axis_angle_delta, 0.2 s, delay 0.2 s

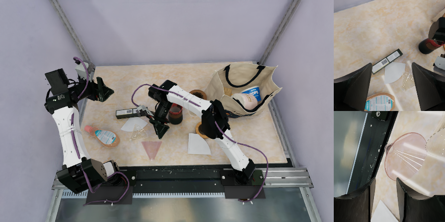R 181 92 126, -67 47 -58, 74 35 -57, 37. L 316 310 320, 77 -50 -41, -47 -86 17, 70. Camera -172 16 942, 51 4 -86, 0 -100 -4

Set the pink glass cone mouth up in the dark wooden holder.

right position: -1.9 1.0 -1.8; rotation: -0.42 -0.62 -0.66 0.4; gripper: 3.6
left position: 0.0 0.0 0.0; rotation: -0.42 0.91 -0.05 0.1
